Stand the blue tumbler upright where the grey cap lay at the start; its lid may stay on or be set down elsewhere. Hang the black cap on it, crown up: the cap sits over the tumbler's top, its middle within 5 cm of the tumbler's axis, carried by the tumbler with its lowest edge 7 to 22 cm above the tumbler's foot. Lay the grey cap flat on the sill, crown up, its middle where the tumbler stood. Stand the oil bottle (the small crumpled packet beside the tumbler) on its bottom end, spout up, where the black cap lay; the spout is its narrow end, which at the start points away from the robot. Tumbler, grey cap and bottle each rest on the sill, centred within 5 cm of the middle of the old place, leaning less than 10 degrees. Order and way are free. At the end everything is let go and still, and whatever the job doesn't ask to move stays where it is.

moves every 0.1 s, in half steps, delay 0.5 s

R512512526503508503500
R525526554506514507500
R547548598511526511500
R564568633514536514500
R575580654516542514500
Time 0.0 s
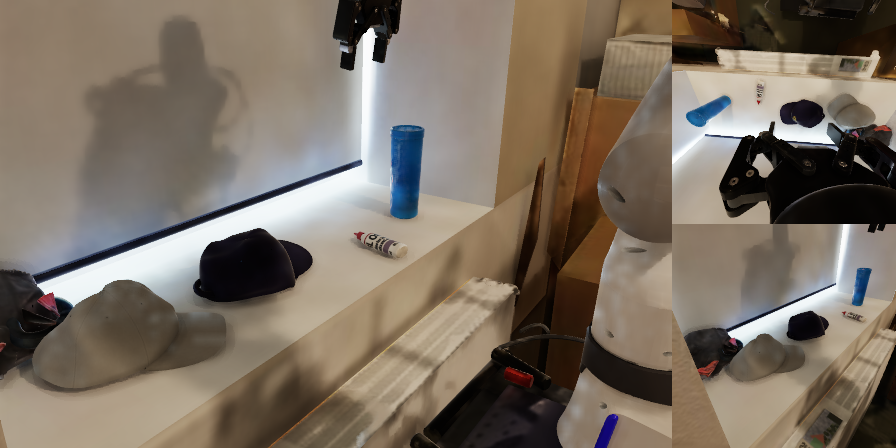C520 R508526491488598515442505418088e588454386

R577584661515546516500
R572584661515546518500
R570582663516546519500
R568578666516546519500
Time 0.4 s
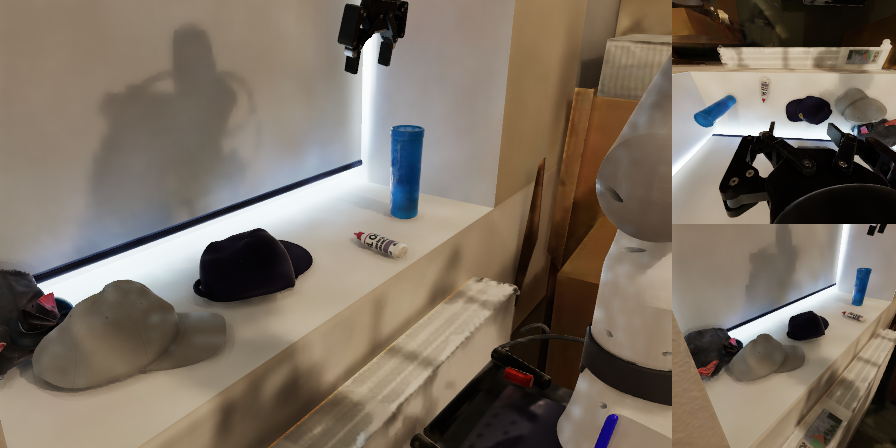C520 R513530503485597521435506424088e586454389

R567574670517544517500
R566570678515542516500
R566568685514536514500
R561562685514530509500
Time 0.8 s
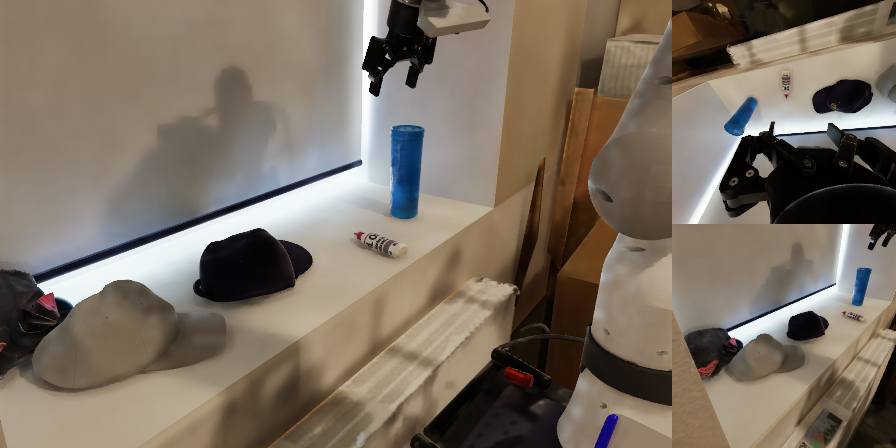C520 R526543527483593534419506441088e579455399

R555556685512524507500
R536542654509514505500
R521528627505508504500
R505510583
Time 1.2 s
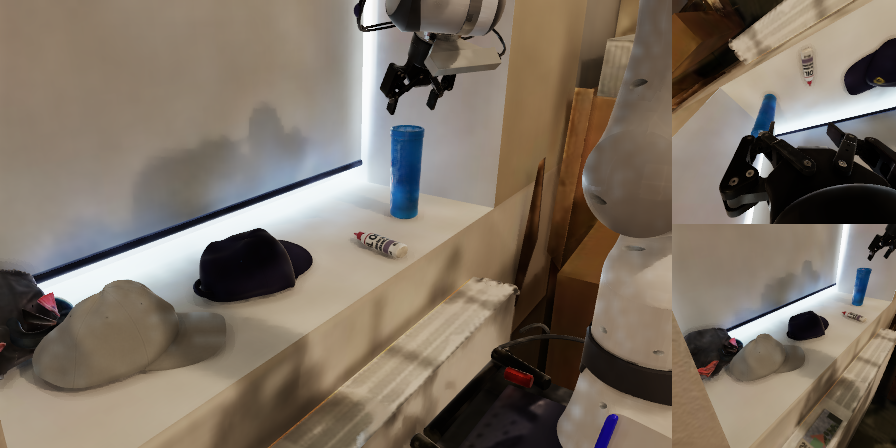C520 R537554550483588545408501462088e570460414

R495498547
R490490522
R488488508500496504500
R492490505
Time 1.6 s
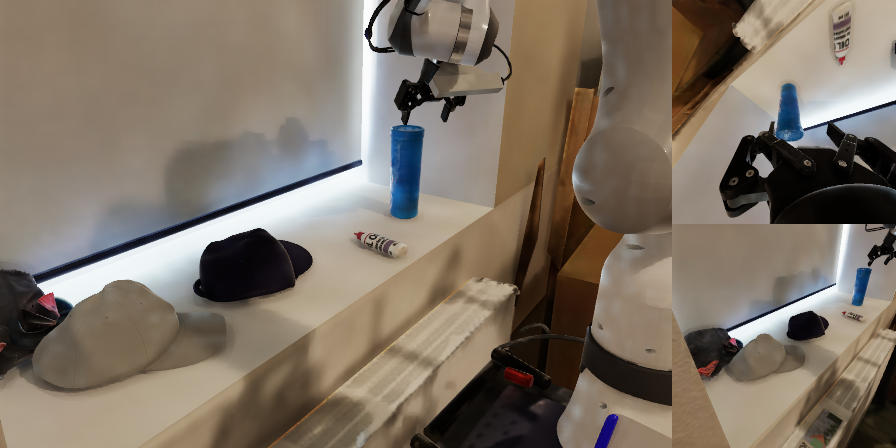C520 R546563572487585550404501473088e563469429

R494492504
R497494503
R499496502
hold
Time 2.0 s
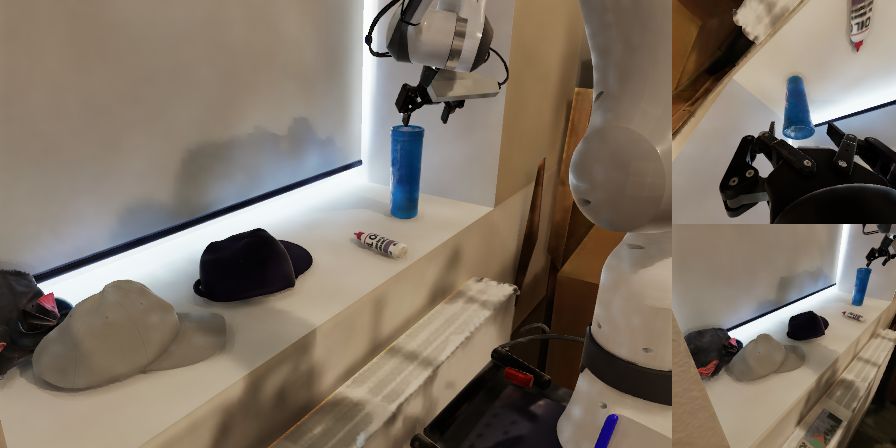C520 R546564577487585552404502473088e562473435

hold
hold
hold
hold
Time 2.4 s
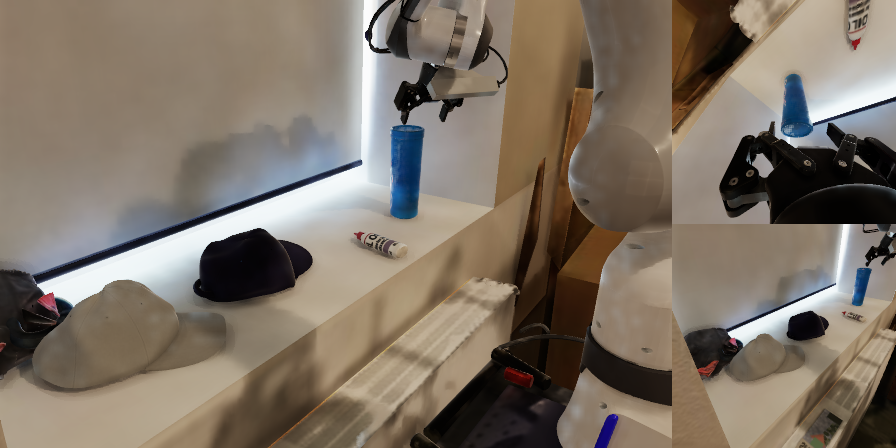C520 R546563578485585551404500472088e562473435

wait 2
R494520515
R486538531
R476558557
R472572581
R473562590
R476548593
R481526578
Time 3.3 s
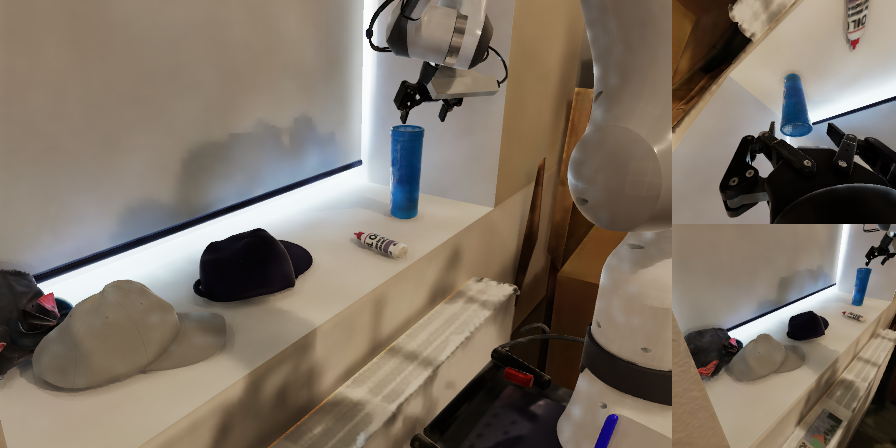C520 R545564578485585551404500472088e562475437

R485510563
R489502547
R490500537
R493500525499506502500
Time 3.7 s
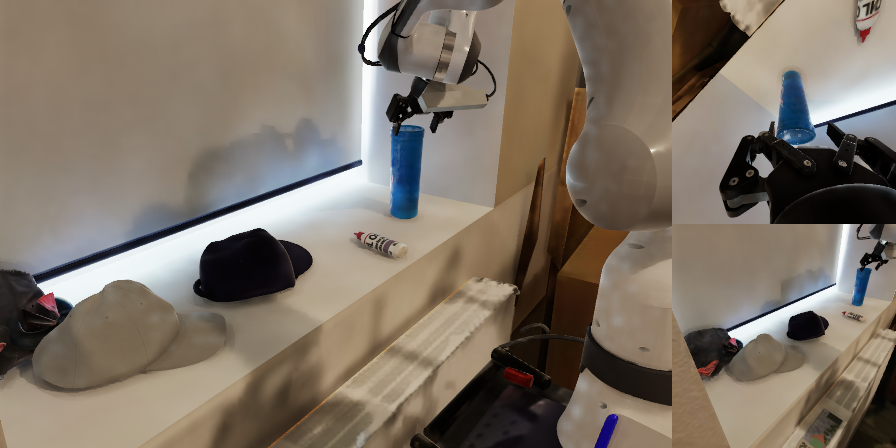C520 R541573587485585550404500471088e560483444

R496502518499506502500
R497502514
R498504510
R499504508
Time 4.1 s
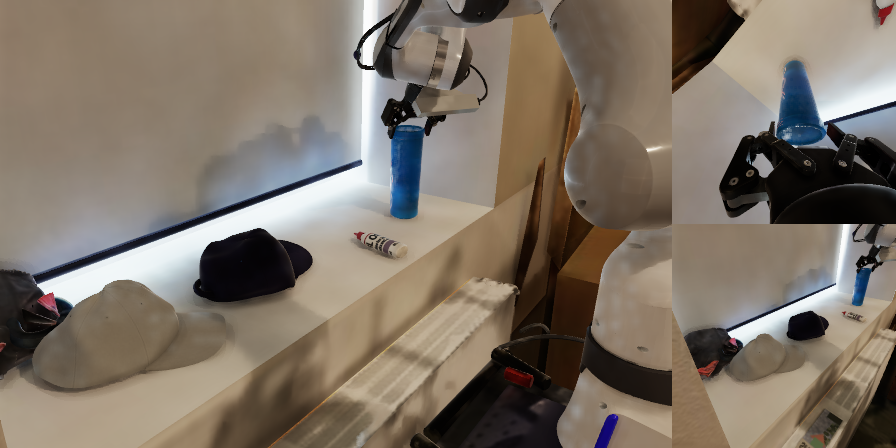C520 R539574594485585551405501470088e559489449

R499504508
R500504506
R500504506
R501502503
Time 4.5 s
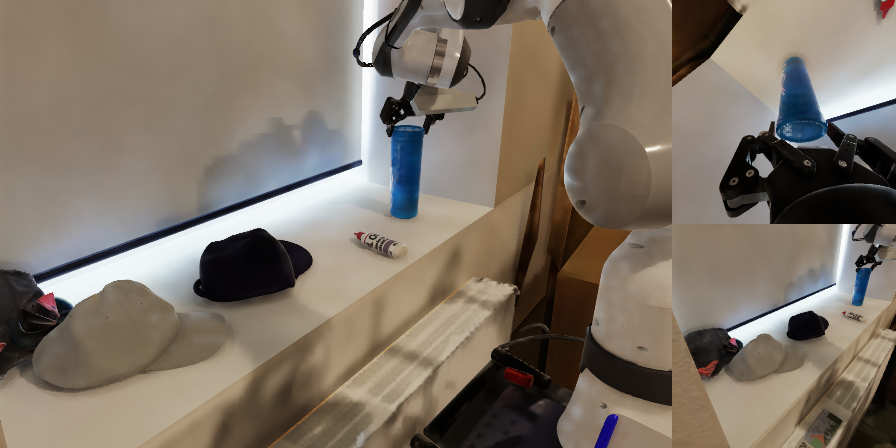C520 R539574595484585551405500470088e559491450

hold
R504498500
R504498500
R504498500
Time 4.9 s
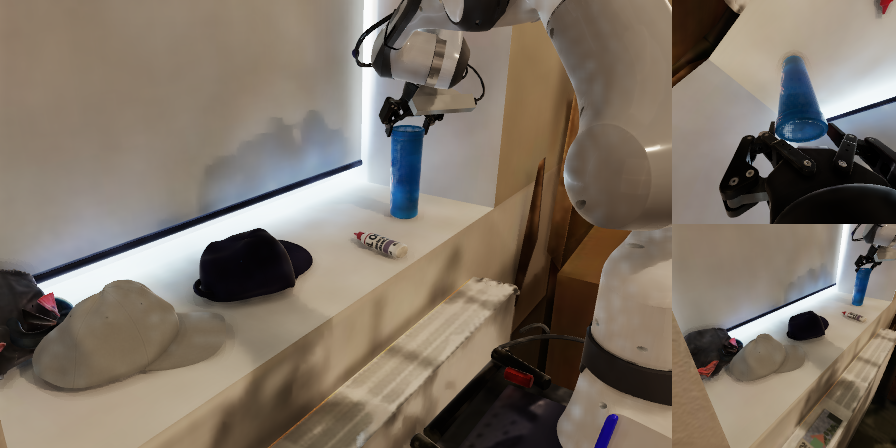C520 R538575596484585551404499472088e559492451

R505500498
R503500497
hold
hold
hold
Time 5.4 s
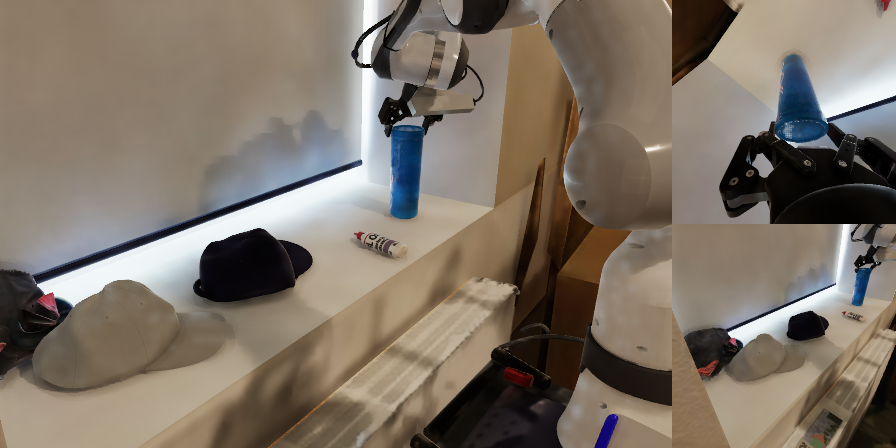C520 R538575596485585551404499472088e558492451

R501500498500500500460
R501500498500500500460
R499500497500500500460
R499500497500500500460
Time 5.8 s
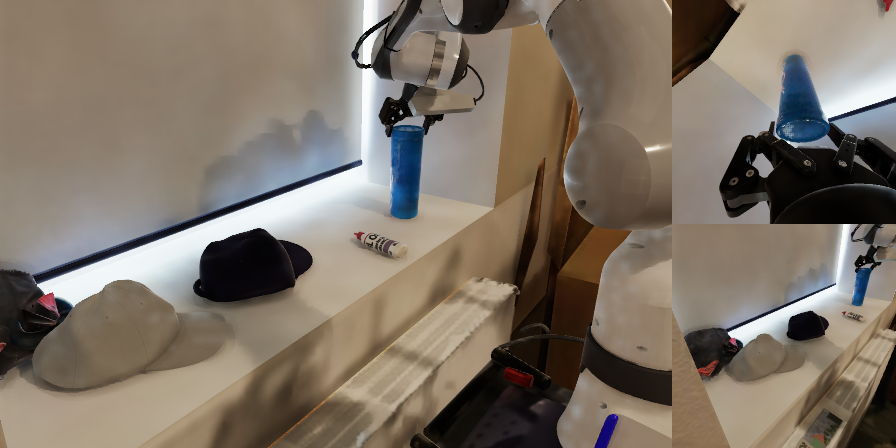C520 R539575596485585551404500472088e558492451

R499500497500500500460
R499500497500500500460
hold
hold
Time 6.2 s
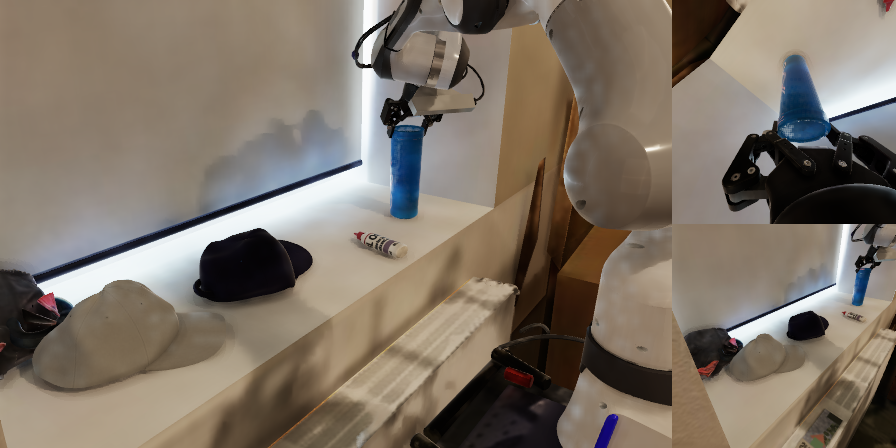C520 R539575597485585551404500472080e558492451

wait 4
R476482485
R452464474
R406448448500498500490
R370436424500496500490
R345440406
R337450394499494502490
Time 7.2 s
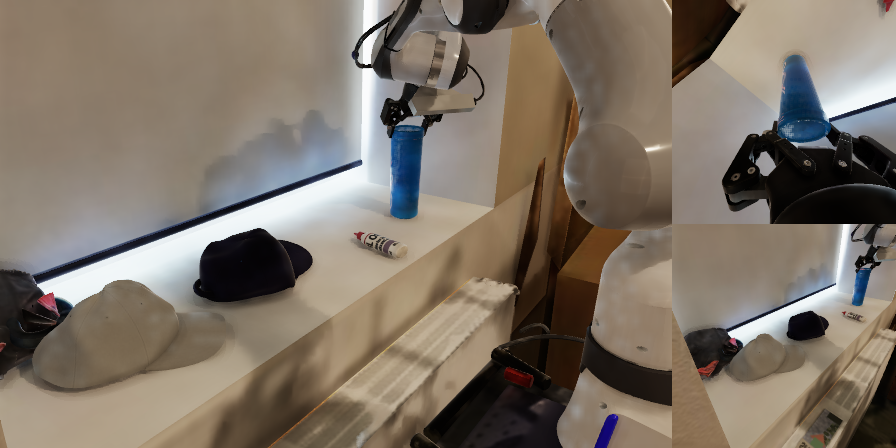C520 R538574596485585551404500472080e557492450

R339468393
R344482397500494500490
R352492404
R352498411503496499490
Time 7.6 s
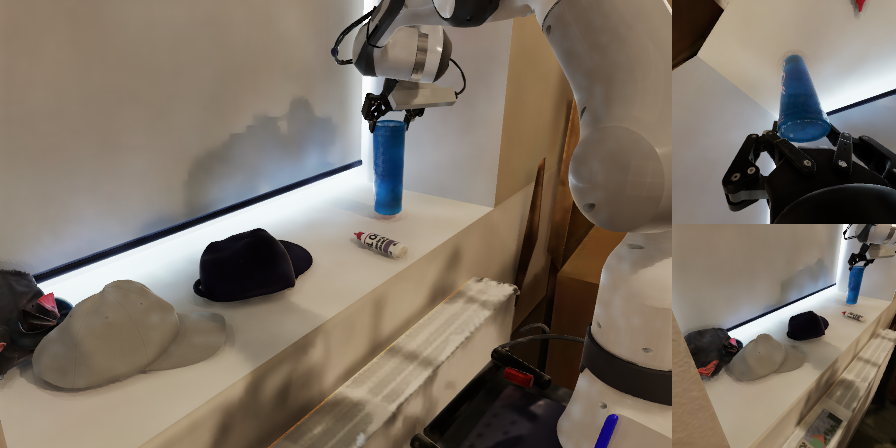C520 R521569590485585551404500471080e552488445

R377502429
R399504443
R443512470
R473520492
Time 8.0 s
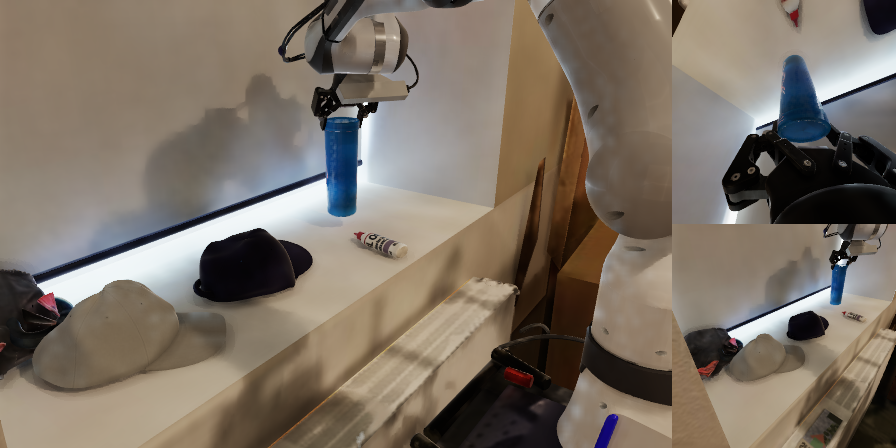C520 R493566573483586549405500468080e543484436

R497522509506500500490
R504522517506500500490
R503512516506500500490
R499502515506500502490
